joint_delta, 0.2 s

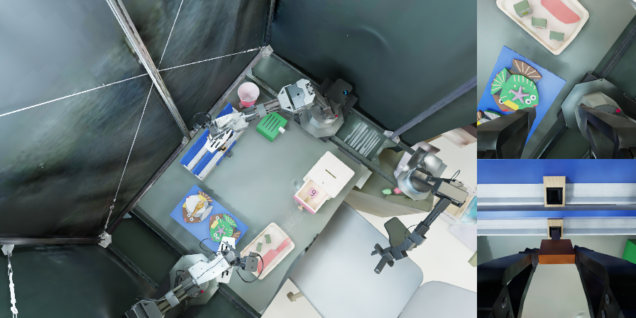R joints -33 26 -22 0 84 58, 256 -54 151, 0 0 -100, 0 -100 0, 38. L joints -17 -34 31 0 92 42, -44 296 232, -1 0 -100, -51 86 0, 52. Camera -40 195 1511, 14 -17 -97, -78 -62 -1

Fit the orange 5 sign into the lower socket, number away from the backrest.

R499502501500496499490 L500500500500500500501
